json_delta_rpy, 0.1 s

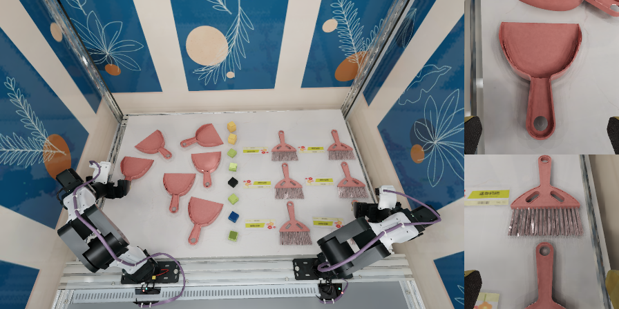R 193 -490 107, 72 0 -70, -1 -100 -1, 92. L 313 464 100, 68 -16 -72, -17 -98 6, 93. Camera -140 6 974, 55 0 -84, -2 -100 -1

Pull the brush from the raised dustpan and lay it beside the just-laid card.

{"right": {"grip": 1.00}, "left": {"grip": 1.00}}
